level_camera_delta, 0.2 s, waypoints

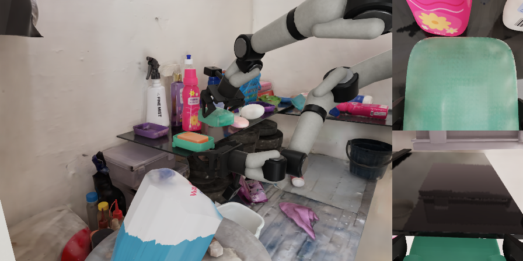R 25 291 709, -77 0 63, -63 0 -77, 71. L 60 211 837, -31 82 49, 85 1 52, 77. Camera 574, 0 31 95, 100 0 0

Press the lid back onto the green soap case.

R500500500500500500494 L480489466504490499484
